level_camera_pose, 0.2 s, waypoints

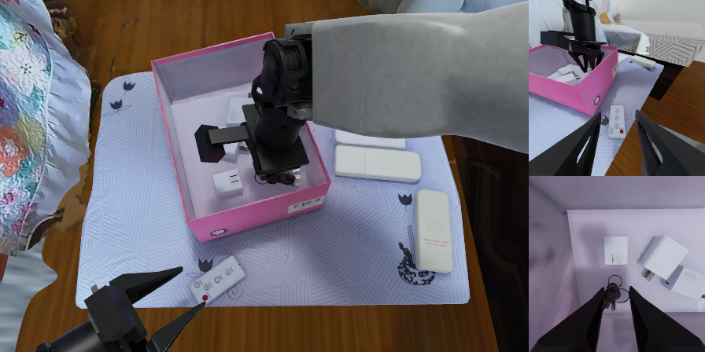R -10 502 236, -21 98 -6, -27 0 96, 37. L -105 460 44, 75 35 55, 59 0 -80, 50. Base. Camera 551, -1 92 40, 100 1 0
R498626309479598494473500596037 L474615261575535555559500420050 B500500500

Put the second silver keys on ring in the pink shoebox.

R498627311482598495472499596000 L474615261575536556560500420052
